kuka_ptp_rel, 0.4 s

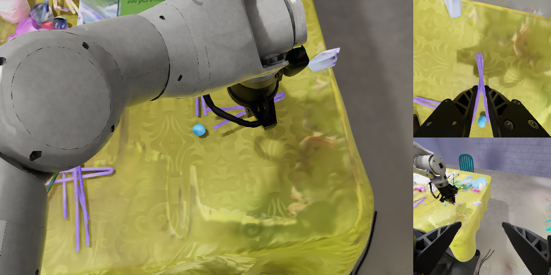R joints -132 -62 167 -129 18 50 78, 253 -413 270, 75 30 -60, 37 -93 0, 82. L joints -6 -102 43 -56 -89 50 -27, 444 -99 40, 2 -6 -100, -98 -21 -1, 14. Camera 104 12 792, 36 -4 -93, -12 -99 0

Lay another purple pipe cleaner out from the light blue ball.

L: PTP_REL {A1 0.31, A2 -0.19, A3 -0.27, A4 0.17, A5 -0.74, A6 0.12, A7 0.70}
L: GRIP(6.4)
